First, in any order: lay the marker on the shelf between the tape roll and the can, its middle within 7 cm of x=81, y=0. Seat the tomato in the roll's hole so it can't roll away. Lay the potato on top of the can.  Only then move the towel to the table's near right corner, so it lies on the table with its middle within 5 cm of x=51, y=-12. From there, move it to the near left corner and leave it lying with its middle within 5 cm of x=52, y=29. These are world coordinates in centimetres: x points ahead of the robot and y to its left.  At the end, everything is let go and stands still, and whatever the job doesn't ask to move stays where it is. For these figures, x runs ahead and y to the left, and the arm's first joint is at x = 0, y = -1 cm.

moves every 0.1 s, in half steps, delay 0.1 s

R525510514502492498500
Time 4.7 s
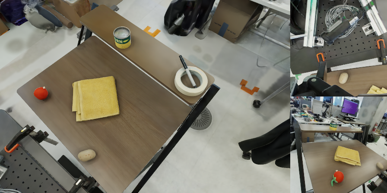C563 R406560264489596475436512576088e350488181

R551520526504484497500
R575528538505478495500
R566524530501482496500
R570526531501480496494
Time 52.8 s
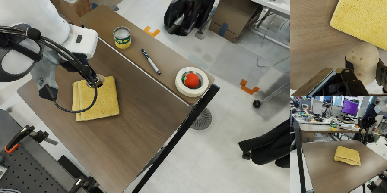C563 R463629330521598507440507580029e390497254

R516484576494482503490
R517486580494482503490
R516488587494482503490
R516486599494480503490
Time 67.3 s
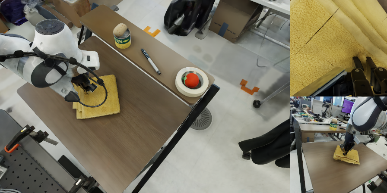C563 R441674344500600500417500556010e401524275

R497508494
R497508494
R497508494
R497508494
R497508494
R497508494
R509500466498494500491
R523494440498490500491
R533490418498486500491
R540490394498480500491
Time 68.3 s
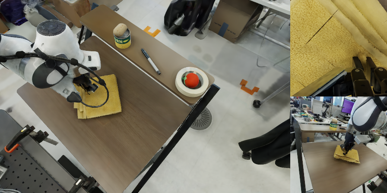C563 R443674343500600501416500554010e402524274

R537488380496474501491
R531486377496470501491
R526486376496468501491
R523484377496466501491
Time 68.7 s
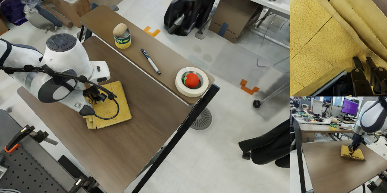C563 R451674331500600502410499544010e408521269

R521484379496464501491
R521484379496464499491
R521484379496464499491
R520484383496464499491
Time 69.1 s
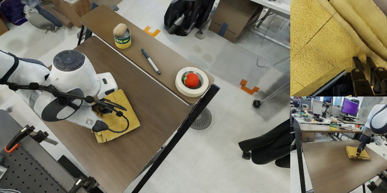C563 R458674318500600502405499530010e415518263

R520484383496464501491
R520484383496464501491
R520484385496464501491
R518482388496464501491
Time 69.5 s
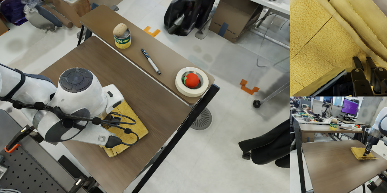C563 R464674304500600502401500514010e420516256

R515482394496464501491
R509482405496466501491
R500482427496474501491
R491484447498484498491
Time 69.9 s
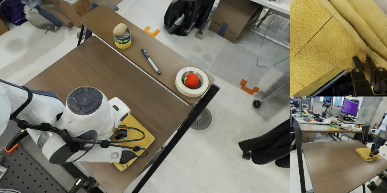C563 R470674292500600501400500498010e425515249

R485484460498490498491
R483484468498492498491
R481484471496494501491
R481482471496494501531
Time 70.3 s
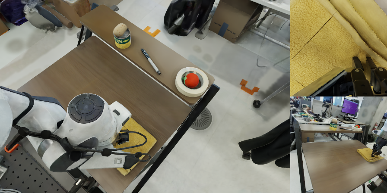C563 R471674289500600501400500495010e427514247

R481482471496494501531
R481482471496496501530
R479484473496496501520
R480484477496496501511
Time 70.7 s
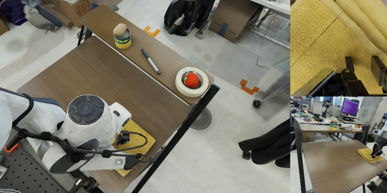C563 R471674288500600501400500493033e427514246

R486486486
R495486495
R502490502
R507494503
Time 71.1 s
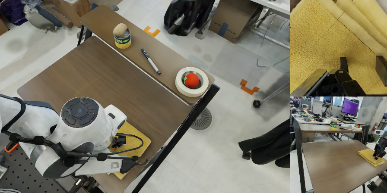C563 R468673285499600500400499491040e426512245

R507498505
R505500503
R505502503
R505502503
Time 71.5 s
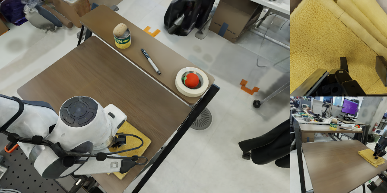C563 R468672285500600500400500492040e425511245

R504474501
R505446503
R502448502
R498458498
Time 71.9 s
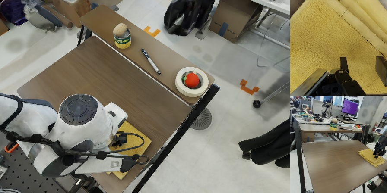C563 R470669286501600500400501492040e424510244

R489478496
R485492494
R485500494
R487500496
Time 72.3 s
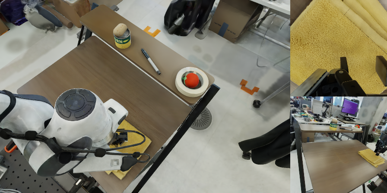C563 R470665286501600500400501492040e422507243

R492500499
R494498501
hold
hold
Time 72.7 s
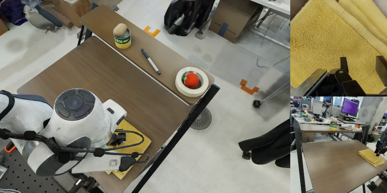C563 R469666286500600499400500492040e422506243

hold
hold
hold
hold
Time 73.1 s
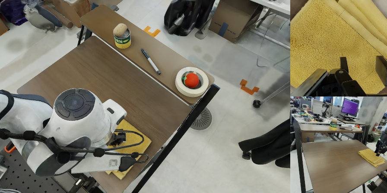C563 R469665286500600499400500492040e422506242

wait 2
R495516505
R491528506500496500500
R489536508
R492542511502494500500
R496542513502494498500
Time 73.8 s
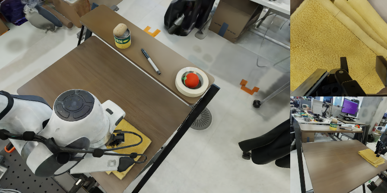C563 R467667285499600499400499492040e422507243

R500540514504494497500
R505540515503494495500
R509534517503494495500
R509534517503494495500
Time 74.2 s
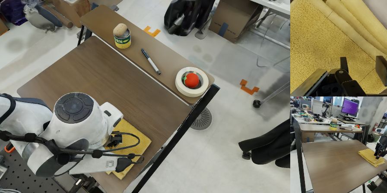C563 R465670285498600499400497491040e424509244

R511532518503494495500
R513530518503494493500
R513528518503494493500
R515524516503494493460
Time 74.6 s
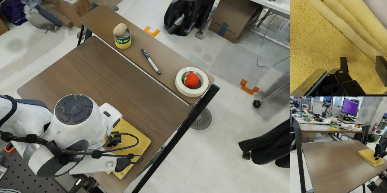C563 R464671286498600499401497490040e424510244

R514524514501496494460
R516522514501496496463
R518520513501496496473
R518520511501496496482
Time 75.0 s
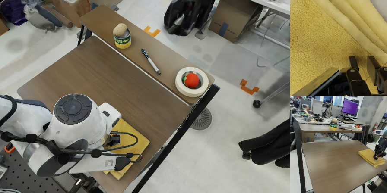C563 R464672286498600499401498490014e424510245

R516522510501496496491
R515520508501496496491
R511516506501498496491
R509510505
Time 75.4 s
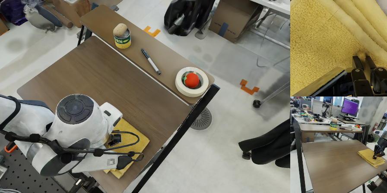C563 R465674287499600500401499489009e425512246

R504504501
R502504500
hold
hold
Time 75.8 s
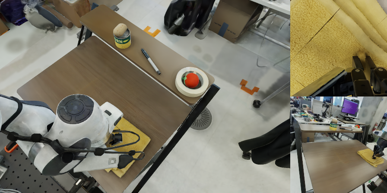C563 R466674288500600500401500488009e425513247

hold
R479496518
R455490538
R434484557
R436484553
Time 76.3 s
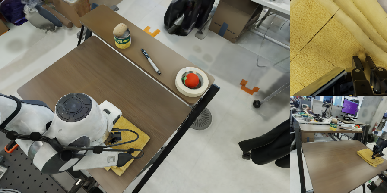C563 R464674290500600500401500488009e424513248

R430484554
R429484550
R425484553498506500492
R438484542498506500492
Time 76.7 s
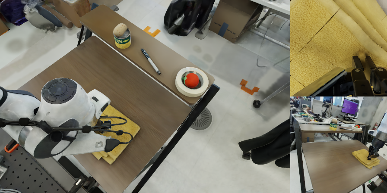C563 R455674300500600501401500487009e420513253

R434484545498506502492
R433484547498506502491
R428484554498506502492
R438486544498506502492
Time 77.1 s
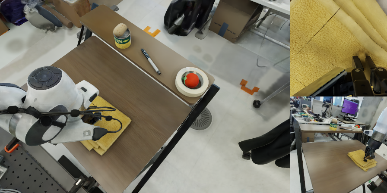C563 R446674307501600501401501487009e415513258

R435486547498506502492
R433488549498508502492
R428490554496508503492
R440490544496508503491
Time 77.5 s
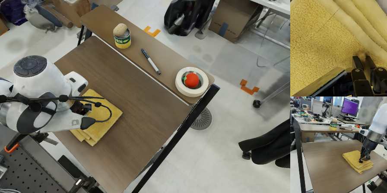C563 R437673316501600502401502487009e409513262

R436492545496508503492
R435490547495508505492
R429490552495508505492
R440490544495508505492
